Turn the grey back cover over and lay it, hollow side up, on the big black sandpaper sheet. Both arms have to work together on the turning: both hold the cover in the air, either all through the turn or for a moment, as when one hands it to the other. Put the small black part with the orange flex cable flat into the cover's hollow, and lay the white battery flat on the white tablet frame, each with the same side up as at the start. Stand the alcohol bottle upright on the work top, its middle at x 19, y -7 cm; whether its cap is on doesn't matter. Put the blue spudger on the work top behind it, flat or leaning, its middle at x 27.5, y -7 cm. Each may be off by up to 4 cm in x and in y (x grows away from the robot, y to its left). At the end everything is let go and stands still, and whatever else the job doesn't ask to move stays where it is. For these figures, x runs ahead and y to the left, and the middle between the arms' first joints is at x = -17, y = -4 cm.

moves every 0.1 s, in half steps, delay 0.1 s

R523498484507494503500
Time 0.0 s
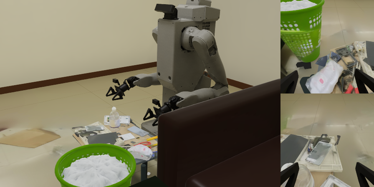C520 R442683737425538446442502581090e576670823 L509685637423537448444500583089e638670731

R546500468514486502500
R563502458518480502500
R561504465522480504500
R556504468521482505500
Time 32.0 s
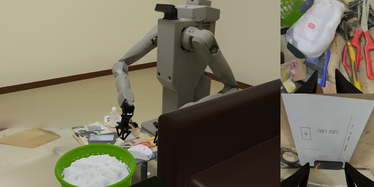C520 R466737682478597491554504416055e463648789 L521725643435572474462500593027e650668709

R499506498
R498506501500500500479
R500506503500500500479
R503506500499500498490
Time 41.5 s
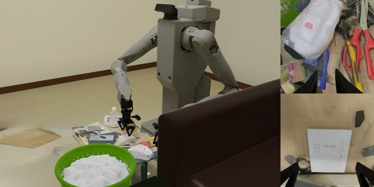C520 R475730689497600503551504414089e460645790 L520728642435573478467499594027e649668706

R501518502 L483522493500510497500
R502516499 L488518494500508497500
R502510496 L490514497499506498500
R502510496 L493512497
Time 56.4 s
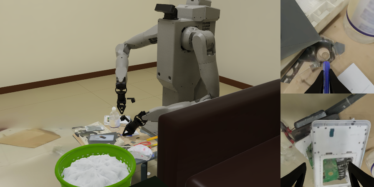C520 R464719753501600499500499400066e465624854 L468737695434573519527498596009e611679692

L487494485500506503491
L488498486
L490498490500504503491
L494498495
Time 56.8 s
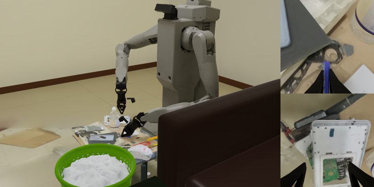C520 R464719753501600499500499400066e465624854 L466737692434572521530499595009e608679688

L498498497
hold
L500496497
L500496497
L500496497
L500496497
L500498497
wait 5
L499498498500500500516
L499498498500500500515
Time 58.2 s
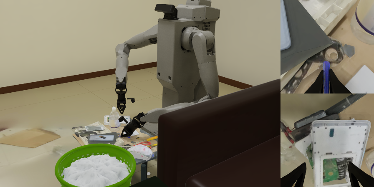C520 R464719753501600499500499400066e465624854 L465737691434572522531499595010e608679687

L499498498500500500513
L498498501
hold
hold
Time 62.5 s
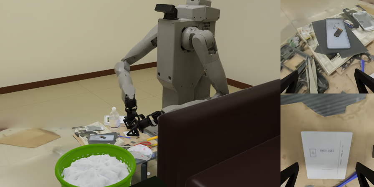C520 R483735703500600500541500409090e467651806 L477713663412548504504499600089e629676692

R502530503
R504528502
R502514499499500498475
R502510499499500498474
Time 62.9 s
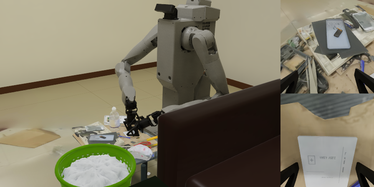C520 R483738703500600501541501409085e468652806 L477713663412547504504499600089e629676692

R503510498496500498485
R503510498496500498491
R503510498496500498491
R503510498496500498491
R503492498
R503474498
R504466495
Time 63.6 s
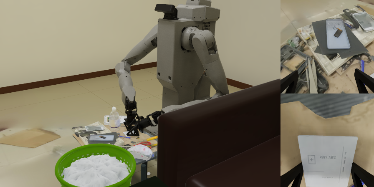C520 R483738703500600500542500409074e467652806 L477713663412547504503499600089e629676692

R500464500
R494478502
R489486498
R489494498
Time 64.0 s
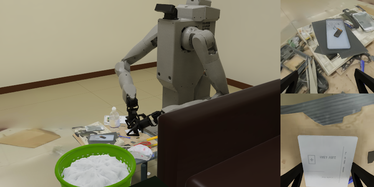C520 R486734704502600499543499410074e467651807 L477713663412547504503499600089e629676692

R493496500
R493496500
R493496500
R493496500
R493496500
R493496500
R494496499
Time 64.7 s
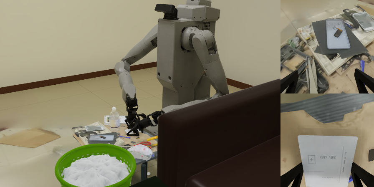C520 R485734704502600499542499409074e467651807 L477713663412547504503499600089e629676692

hold
hold
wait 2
R506486525506506501490
R509470552511512505490
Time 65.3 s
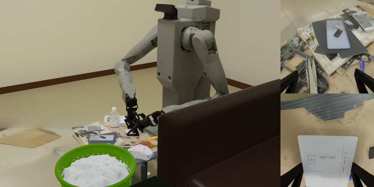C520 R484733704501600500541500409074e466651808 L477713663412547504503499600089e629676692

R507476541507508503490
R500482546504508502490
R498482560504512502490
R501474575504512502490
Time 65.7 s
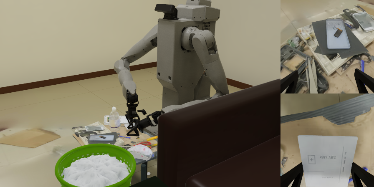C520 R485727712498600504535504406074e465648814 L477713663412547504503499600089e629676692

R496484561504510502490
R490490558498508501490
R485490562493508500490
R483486573492508499490
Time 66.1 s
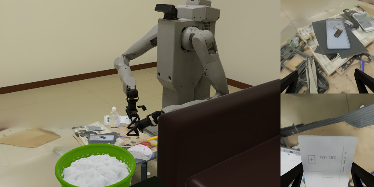C520 R484723723498600503528504404074e465644825 L477713663412547504503499600089e629676692

R481496567498506501490
R471500559497510500490 L496496512502504503500
R466500553494512499490 L494494526503508505500
R461498559494514499490 L493494532503512505500
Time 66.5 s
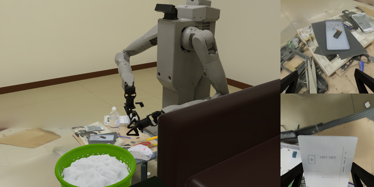C520 R479721735499600499522500403074e465637838 L477712663411546505505499600089e629676692

R464504560500512500490 L496498525502508503500
R457510547502516499490 L490496538503514505500
R448512537502520496490 L486490554505520507500
R441512531502520496490 L484488560505522507500
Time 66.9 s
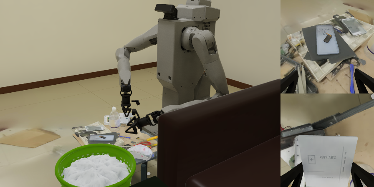C520 R471722744500600499512499401074e466631847 L475710671410542514513496599089e628676692

R453526528504514499490 L484492560503522508500
R470536516503508500490e510514500 L483494563502524506500
R487534502500504500490e511520495 L486498556501522504500
R507530495 L483496556499522506500
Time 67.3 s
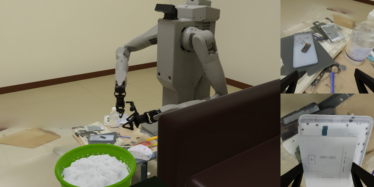C520 R461726749500600500501500400074e466630849 L472708685412536530530494595089e626676689

R512526496 L484498560498524504500
R508522497 L485500555497522502500
R504514499502500499514 L483500556497522502500
R504508499502500499512 L482502561495526503500
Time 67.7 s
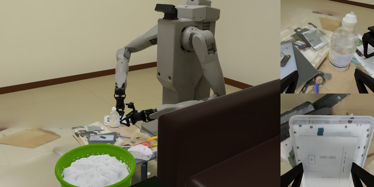C520 R461729748500600500501500400075e467632848 L469707697416533543545495589089e621677687

R506504498499498498508 L484502550497522502500
R502476503 L488500535497516502500
R500448507 L488502528496512501500
R493438517 L494504519497508500500
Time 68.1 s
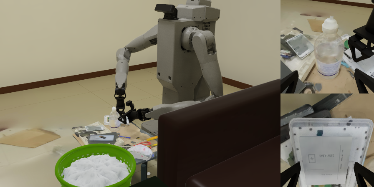C520 R463727748501600500502500400084e467631849 L466707706422533554556498583089e616677684

R474442523 L498504511
R473454524 L500504500
R483466521 L502506499
R491474516 L503506500
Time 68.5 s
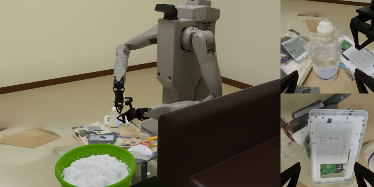C520 R459717752501600500501500400084e466625853 L465706709424533556559499581089e615677684

R496486508 L503506500
R496488508 L503504500
R494488509
R492486510
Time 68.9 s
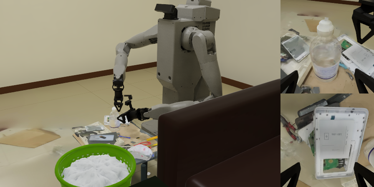C520 R459713753501600500502500400084e465622855 L465707709424533556559499581089e615677684

R491486509
R493488507
R495488506
R496490508
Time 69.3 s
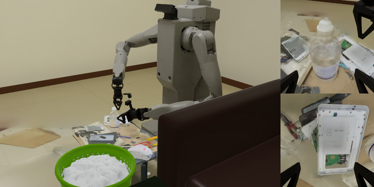C520 R457710755501600500502500400084e465620857 L465707709424533556559499581089e615677684

R496496505
hold
hold
hold
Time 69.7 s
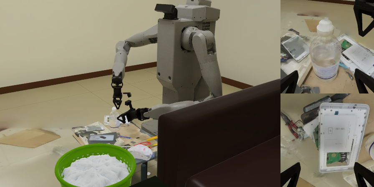C520 R456709755501600500502500400084e465619858 L465707709424533556559499581089e614677684

L479512512
L458524527
L446526538
L441514538501500504500
L463504521
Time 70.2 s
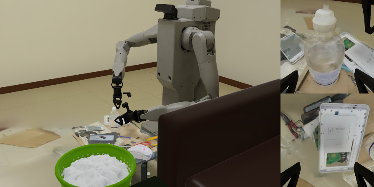C520 R457709755501600500502500400084e465619858 L459713713425534556559498581089e608678687

L470506513
L471510515
L476510512
L485498510501500502475
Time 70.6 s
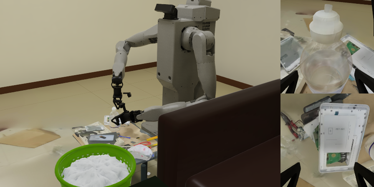C520 R457709755501600500502500400084e465619858 L454715716424534556559499581089e603679689

L493492505500500503475
L497496500498500501486
L497496500500500500493
L497496500500498500493
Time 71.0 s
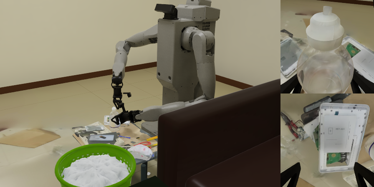C520 R457709755501600500502500400084e465619858 L452715718424534556559499581071e601679690

L497496500501498502493
L502480499
L503464498
L504454499
L504456495
L500472493
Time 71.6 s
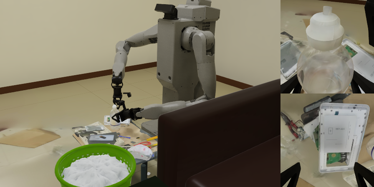C520 R457709755501600500502500400084e465619858 L454711718424534556559499581071e603679690

L498484497
L498492501
L498492501
L500494500
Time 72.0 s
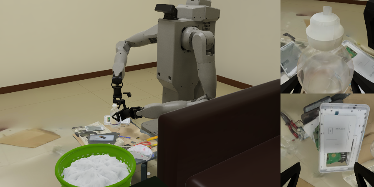C520 R457709755501600500502500400084e465619858 L454709717424534555559500581071e603679689

L499494498
hold
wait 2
L523498491500492500490
L547498484500484500490
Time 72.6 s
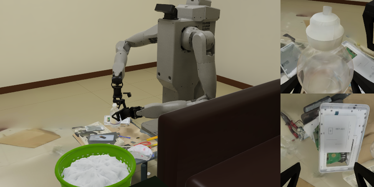C520 R457709755501600500502500400084e465619858 L454707717423533555558500581071e605679690

L571504482500480500490
L584518488499480496490
L581514487499478496490
L577504485500478500490
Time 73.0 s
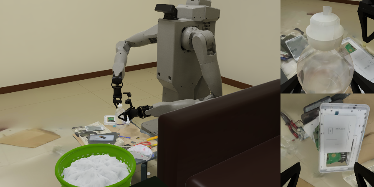C520 R457709755501600500502500400084e465619858 L466707713416534543546500589071e619678694

L575504482500478500490
L573504483500480500490
L568512489500484500490
L564520490500486500490
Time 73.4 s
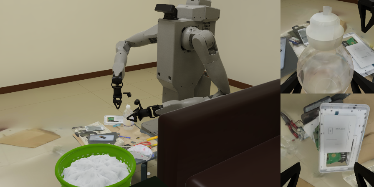C520 R457709755501600500502500400084e465619858 L479708709411533530531499595071e635674700

L548532491499492498490
L534536493499496498490
L514530495
L504526495
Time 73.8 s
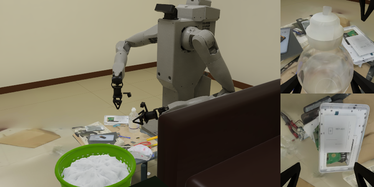C520 R457709755501600500502500400084e465619858 L488713707409534525527499596071e643671702

L500516497498500501519
L499506498498500501519
L499504498500500500514
L500504500
